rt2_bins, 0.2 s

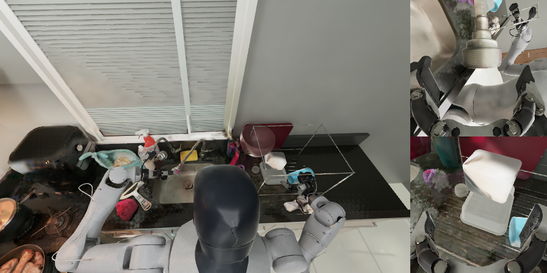R 357 -453 188, 90 35 -27, 37 -93 2, 121. L 369 217 260, 19 -91 -37, -34 -41 85, 104. Camera -51 41 1078, 63 -2 -77, -4 -100 -1

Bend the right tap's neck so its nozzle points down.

0 128 128 128 128 128 128 0 130 118 125 129 130 126 33
